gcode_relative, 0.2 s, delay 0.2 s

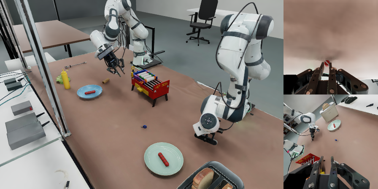R 546 -24 258, -10 78 -61, 81 -29 -50, 24. L 280 547 26, -68 -22 -70, 31 -95 0, 15. Camera 1126 908 806, -53 -65 -55, -78 63 0

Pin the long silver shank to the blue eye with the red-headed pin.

T1 G91 G1 X0.0 Y0.0 Z0.0 A0.0 B0.0 C0.0 S23.7
T2 G91 G1 X20.6 Y-14.7 Z13.9 A0.7 B-1.5 C2.3 S0.0
